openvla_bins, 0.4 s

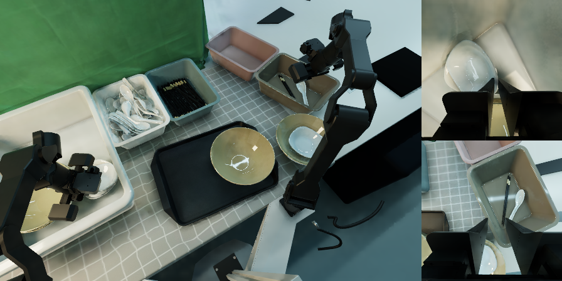R 343 -232 785, -14 18 97, 92 -34 20, 31. L -383 159 659, 0 48 88, -4 88 -48, 5. Camera 745, 0 -51 -86

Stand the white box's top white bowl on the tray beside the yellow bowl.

128 128 128 128 128 128 95 144 126 81 181 123 121 0
